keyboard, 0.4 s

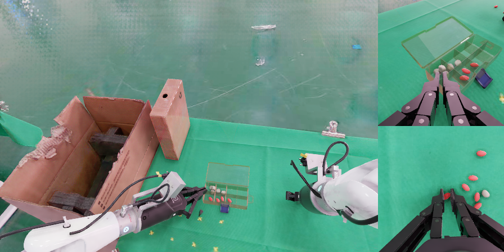R 251 712 291, 8 93 37, 97 1 -23, 12. L -41 685 324, 70 52 50, 58 0 -82, 4. Camera 725, -9 75 66, 99 12 0

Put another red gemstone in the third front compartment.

R> a12 r20 x12 L> x1
